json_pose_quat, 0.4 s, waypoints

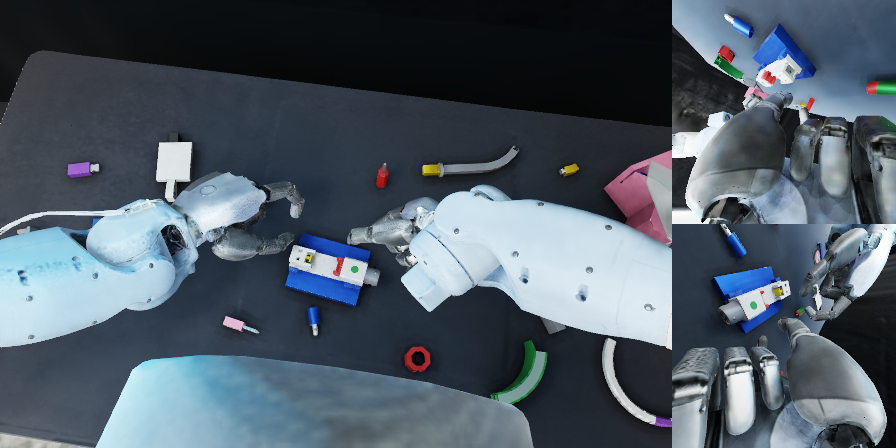R 430 -40 62, -14 75 -64, -34 57 75, 32, tips -54 -73 198, -51 -112 199, -27 -76 98, -7 -80 92, 11 -87 83. L 442 58 74, 0 -63 -77, 99 -13 10, 22, tips -46 81 195, -45 110 195, -22 76 100, -3 78 94, 16 85 83. Camera 201 -15 773, 33 2 -94, 5 -100 0
{"right": {"position": [0.430, -0.040, 0.062], "rotation": [0.011, -0.186, 0.887, 0.423], "gripper": 0.032, "thumb": [-0.054, -0.073, 0.198], "index": [-0.051, -0.112, 0.199], "middle": [-0.027, -0.076, 0.098], "ring": [-0.007, -0.080, 0.092], "little": [0.011, -0.087, 0.083]}, "left": {"position": [0.442, 0.058, 0.074], "rotation": [0.256, 0.719, 0.608, -0.220], "gripper": 0.022, "thumb": [-0.046, 0.081, 0.195], "index": [-0.045, 0.110, 0.195], "middle": [-0.022, 0.076, 0.100], "ring": [-0.003, 0.078, 0.094], "little": [0.016, 0.085, 0.083]}}

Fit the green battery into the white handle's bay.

{"right": {"position": [0.430, -0.041, 0.062]}, "left": {"position": [0.520, 0.132, 0.048], "rotation": [0.166, 0.744, 0.615, -0.201], "gripper": 0.035, "thumb": [-0.048, 0.076, 0.197], "index": [-0.048, 0.117, 0.197]}}
